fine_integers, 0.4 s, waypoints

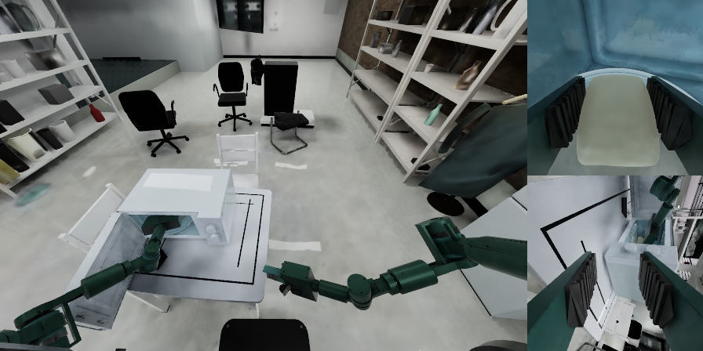R 295 -18 164, 35 86 -37, 15 34 93, 34. L 617 495 116, 89 27 -36, 29 -96 0, 49. Base. Camera 60 -5 877, 73 1 -69, 1 -100 -1
29523,-1847,16448,4807,23906,16265,3418,61709,49493,11626,-24411,-3596,-16652,4850,0,0,0

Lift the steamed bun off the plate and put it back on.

29528,-1844,16452,4797,23921,16274,3330,61542,49840,10210,-24447,-3655,-16544,4674,0,0,3
